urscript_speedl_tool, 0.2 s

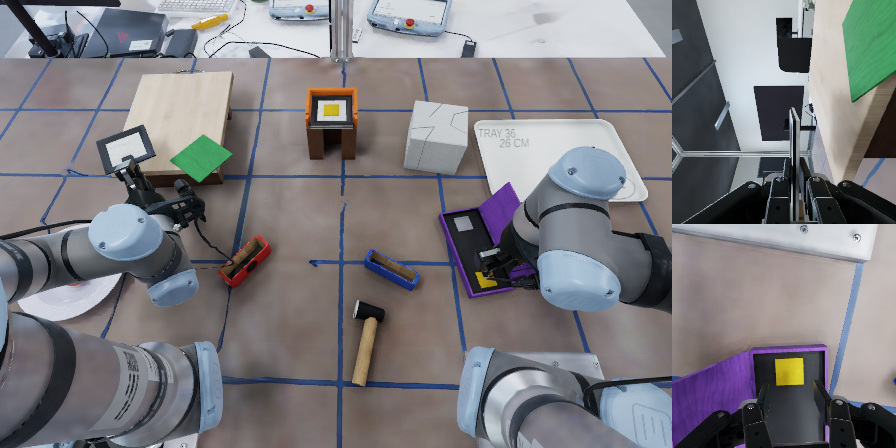R 313 656 267, 0 100 0, -98 0 -18, 44. L -420 549 454, -49 0 87, 0 100 0, 6. Camera 725, -1 87 49, 100 1 0

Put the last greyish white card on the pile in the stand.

speedl(in_tool([0.000, 0.000, 0.000, 0.00, 0.00, 0.00]), a=5) # right
rq_move(118) # right
speedl(in_tool([0.000, 0.000, 0.000, 0.00, 0.00, 0.00]), a=5) # left
rq_move(255) # left
